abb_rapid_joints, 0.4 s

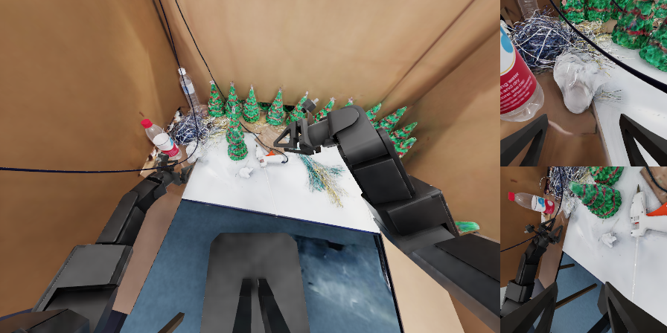R joints -25 26 30 -122 -69 -46 78, 479 -71 255, 20 70 -69, 19 -72 -67, 52. L joints -4 -28 1 79 23 -26 -10, 537 324 48, 85 -31 -42, -34 -94 0, 77. Torso joints 27. Base. Camera 217 27 589, 50 0 -87, 0 -100 0
T_ROB_R: MoveAbsJ [-24.7,25.7,30.0,-122.1,-69.4,-46.3,78.4], vmax, fine, tool0;
T_ROB_R: g_MoveTo 52.4;
T_ROB_L: MoveAbsJ [-4.3,-28.0,1.0,79.2,22.6,-25.5,-10.2], vmax, fine, tool0;
T_ROB_L: g_MoveTo 77.1;
Set_torso [26.8];
Set_base [0.0,0.0,0.0];

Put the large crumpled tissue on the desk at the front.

T_ROB_R: g_MoveTo 52.8;
T_ROB_L: MoveAbsJ [1.4,-26.5,-1.6,71.8,20.3,-25.9,-7.8], vmax, fine, tool0;
T_ROB_L: g_MoveTo 77.5;
Set_base [-0.1,0.0,0.0];
